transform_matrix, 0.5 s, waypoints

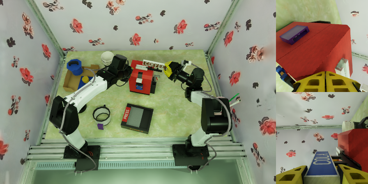R 414 -173 257, 61 79 5, 1 5 -100, 35. L 417 26 220, 64 -41 -64, 53 -37 76, 0. Camera -158 -15 985, 49 0 -87, -1 -100 -1
right matrix: 0.792 0.014 0.611 0.414 -0.610 0.052 0.790 -0.173 -0.021 -0.999 0.049 0.257; gripper: 0.035
left matrix: 0.555 0.526 0.645 0.417 0.832 -0.373 -0.412 0.026 0.024 0.765 -0.644 0.220; gripper: 0.000

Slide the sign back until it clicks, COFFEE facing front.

right matrix: 0.786 0.011 0.618 0.418 -0.617 0.047 0.785 -0.153 -0.020 -0.999 0.044 0.261; gripper: 0.024
left matrix: 0.553 0.577 0.602 0.411 0.833 -0.402 -0.380 0.030 0.022 0.711 -0.702 0.198
